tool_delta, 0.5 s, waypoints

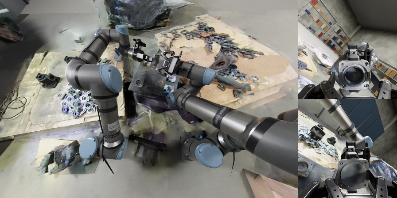R 32 395 422, -81 17 56, 31 -69 65, 68. L 30 398 424, 81 -19 -56, -51 -70 -50, 81. Camera 567, -3 93 38, 100 3 0

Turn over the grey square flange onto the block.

R499499499500500500519 L500501499500500500473
